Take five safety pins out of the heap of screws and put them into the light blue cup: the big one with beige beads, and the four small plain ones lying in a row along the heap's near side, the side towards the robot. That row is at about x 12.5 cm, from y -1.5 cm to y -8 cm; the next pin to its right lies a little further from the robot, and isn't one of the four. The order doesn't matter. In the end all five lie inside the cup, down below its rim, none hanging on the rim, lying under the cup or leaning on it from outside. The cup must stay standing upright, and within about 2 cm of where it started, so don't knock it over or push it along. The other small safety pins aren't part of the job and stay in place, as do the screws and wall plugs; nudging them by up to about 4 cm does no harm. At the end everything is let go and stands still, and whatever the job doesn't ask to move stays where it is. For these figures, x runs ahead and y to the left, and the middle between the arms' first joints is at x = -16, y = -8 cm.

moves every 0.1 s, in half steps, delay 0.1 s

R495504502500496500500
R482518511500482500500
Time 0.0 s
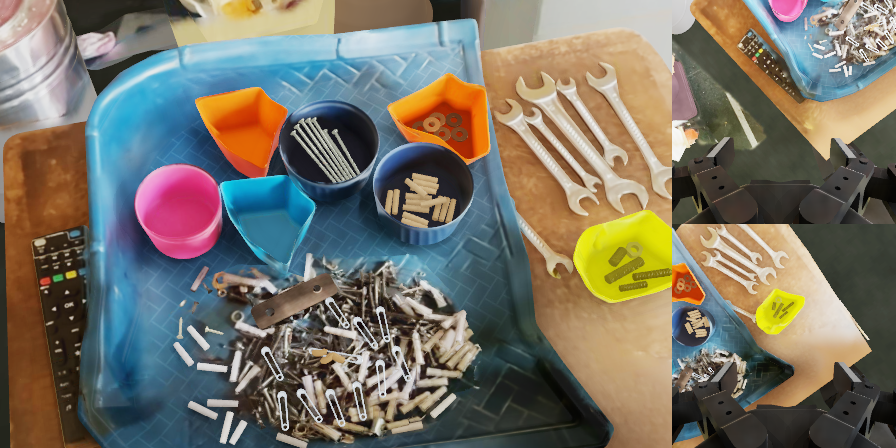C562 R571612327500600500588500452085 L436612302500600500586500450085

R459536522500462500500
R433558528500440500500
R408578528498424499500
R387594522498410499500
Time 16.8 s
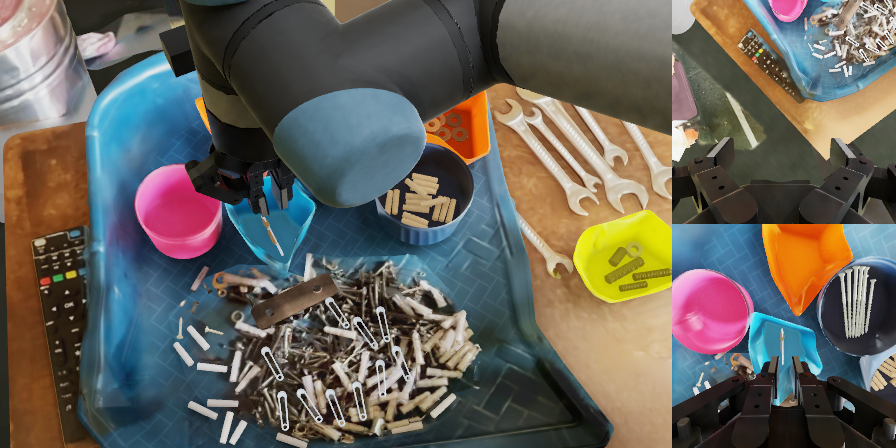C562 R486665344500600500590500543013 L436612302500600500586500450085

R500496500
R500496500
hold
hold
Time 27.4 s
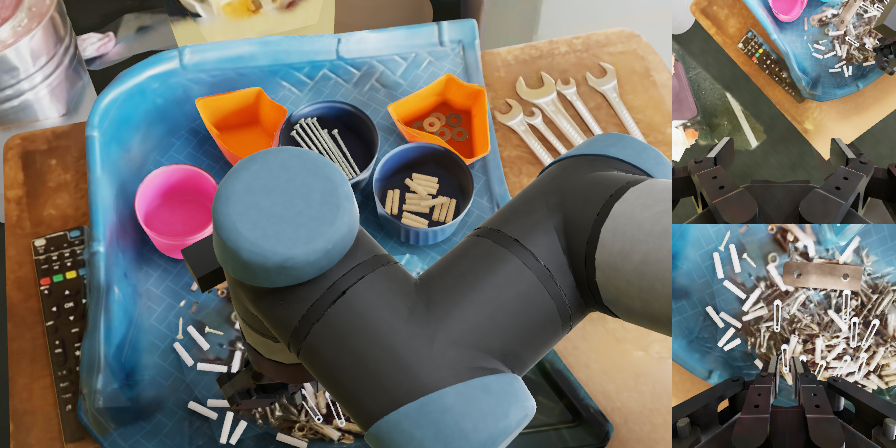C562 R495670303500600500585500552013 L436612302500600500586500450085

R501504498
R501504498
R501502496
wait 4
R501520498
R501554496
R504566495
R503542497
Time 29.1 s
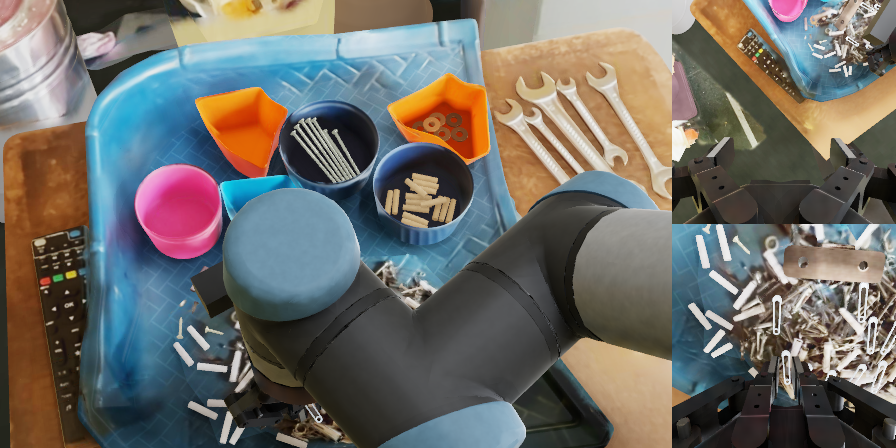C562 R495679302500600500585500552013 L436612302500600500586500450085

R500500500500500500487
R499500502500500500488
R500500500500500500494
R500500500500500500494
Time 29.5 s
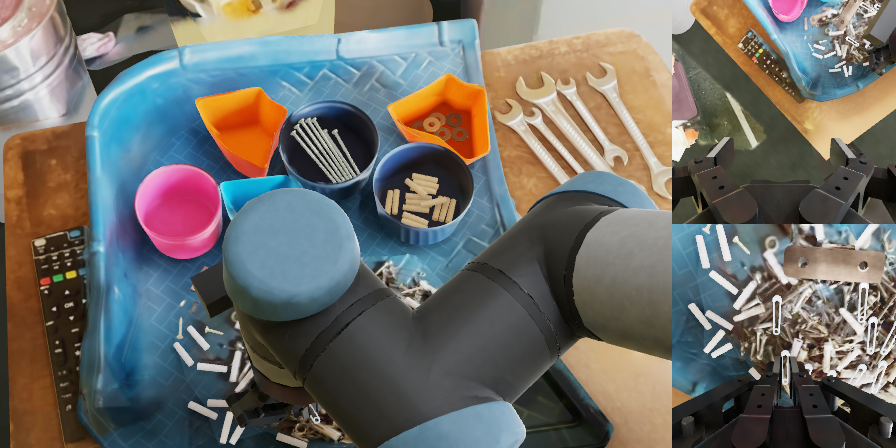C562 R495679302500600500585500552006 L436612302500600500586500450085

R502500501500500500494
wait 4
R500494500
R500488500
R500478500
R499470502
R497464503
R497462503
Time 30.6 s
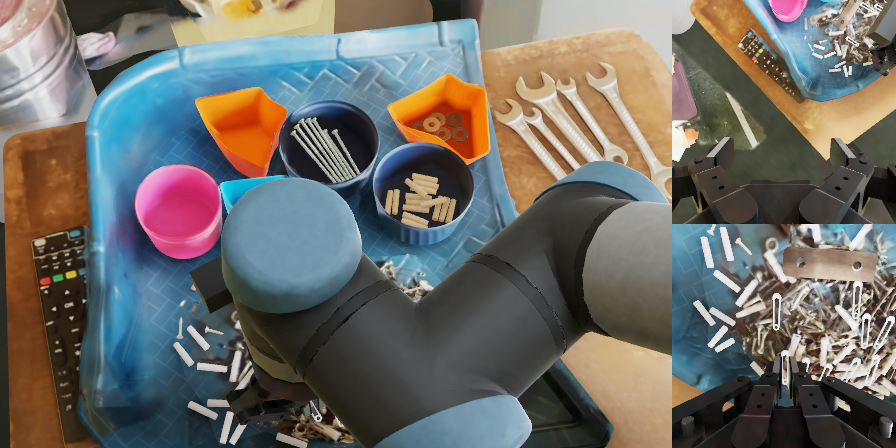C562 R496675301500600500585500552006 L436612302500600500586500450085

R497468503
R497480503
R497492503
R497496503
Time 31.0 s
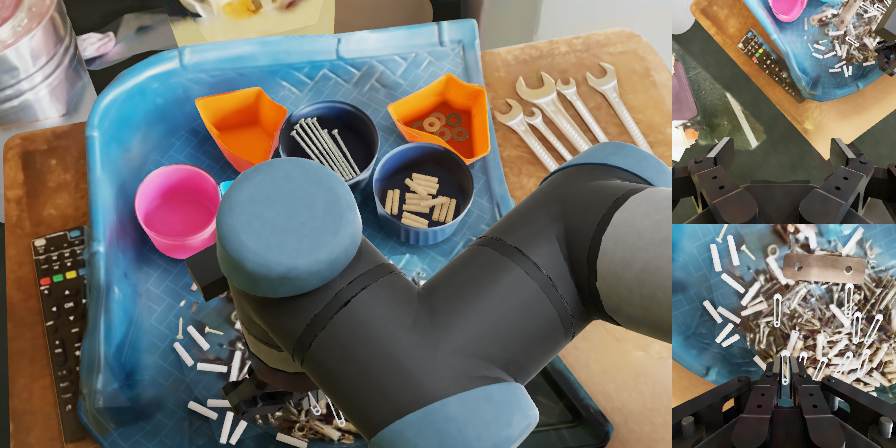C562 R495671302500600500585500552006 L436612302500600500586500450085

R497496501
R497496501
R499496502
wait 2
R491494526500502500494
R471484590500506500494
R453474666500508500494
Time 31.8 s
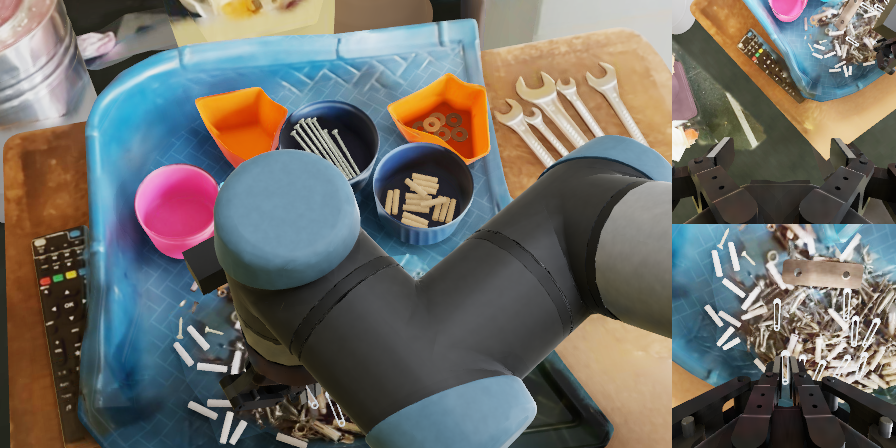C562 R494670305500600500586500552006 L436612302500600500586500450085

R452472714500510500494
R468478709498510499494
R484488651498508499494
R497498571
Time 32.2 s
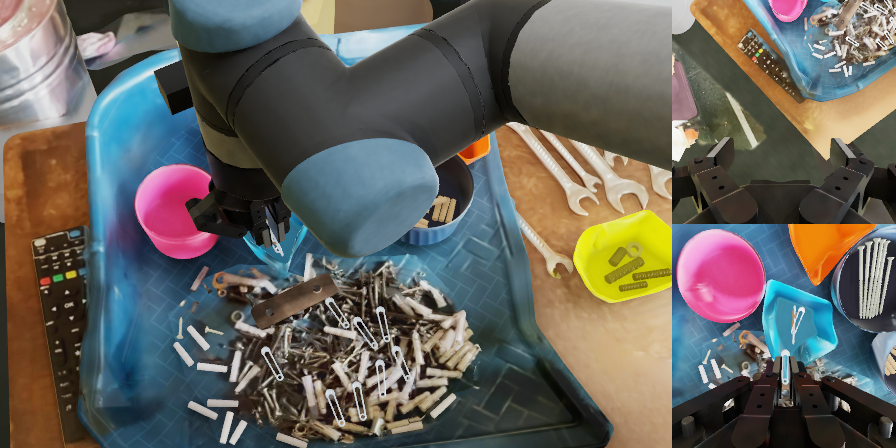C562 R487665336500600500588500547006 L436612302500600500586500450085

R500502517
R502504501
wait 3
R502514501
R502526501
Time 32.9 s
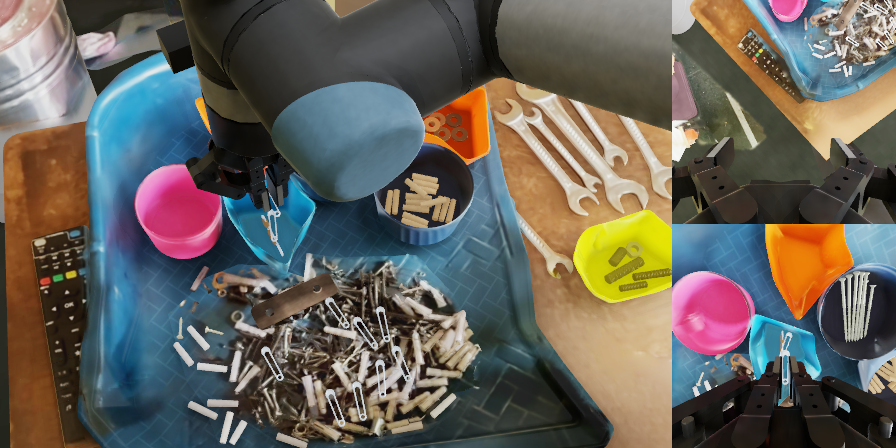C562 R486664345500600500589500545006 L436612302500600500586500450085

R500534500
R500536500
R501536498
R501534498
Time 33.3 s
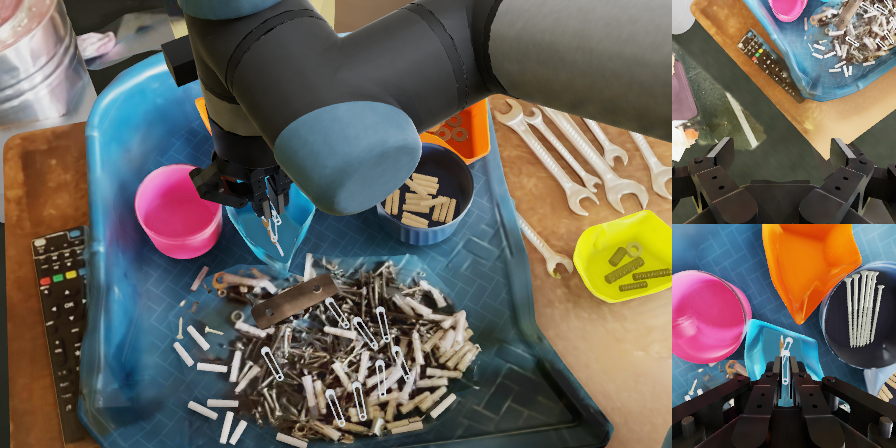C562 R486669346500600500589500545006 L436612302500600500586500450085

R501524498
R501518498
R501516496
R501514496500500500514
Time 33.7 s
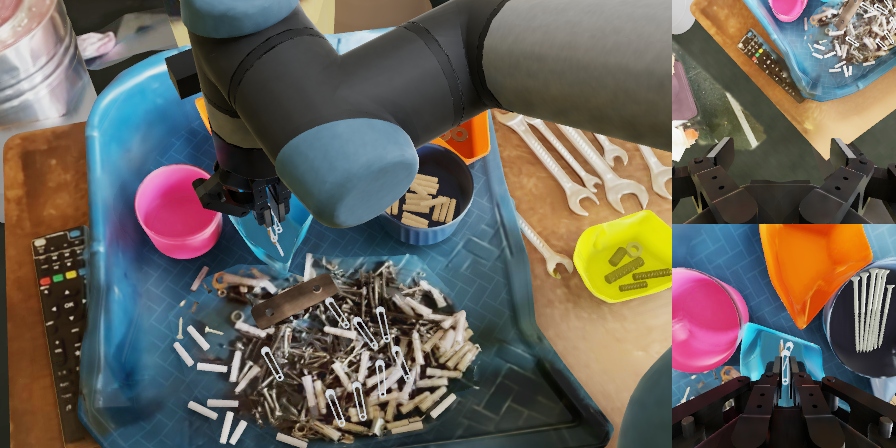C562 R486674346500600500589500545006 L436612302500600500586500450085

R501510496500500500507
R501500496500500500507
R501496496
R501484496
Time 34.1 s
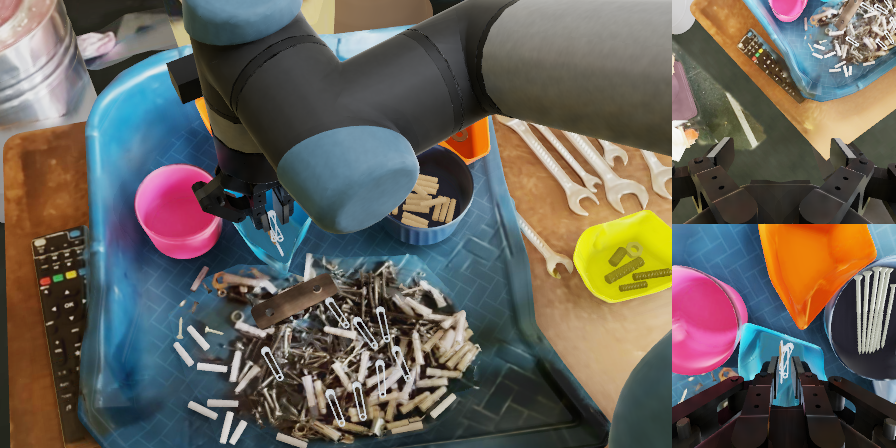C562 R486674346500600500589500545013 L436612302500600500586500450085

R501474498
R500466500
R500464500
R500464500
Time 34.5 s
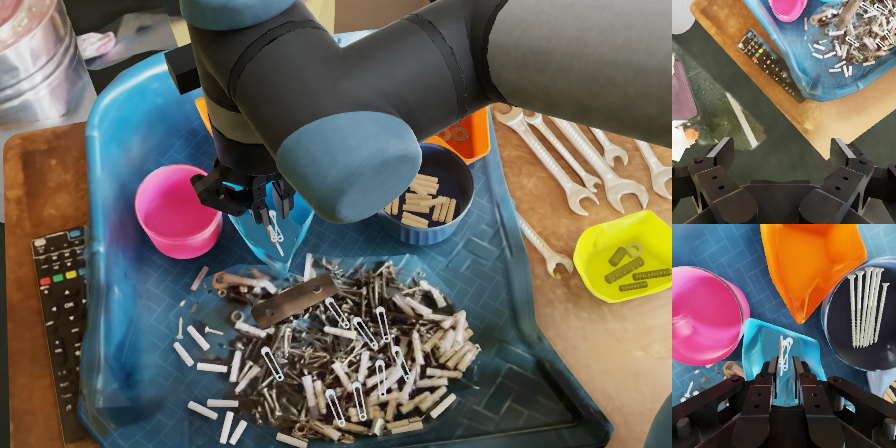C562 R486671345500600500589500545013 L436612302500600500586500450085

R500462500
R499472502
R499484502
R499494502
